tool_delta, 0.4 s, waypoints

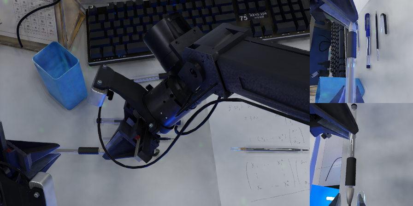R -99 620 298, -75 60 -30, 4 49 87, 18. L -189 620 298, 68 38 63, -2 87 -50, 10. Camera 715, -5 85 52, 100 6 0

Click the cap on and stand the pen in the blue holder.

R465529460486502484499 L500500500497500497490
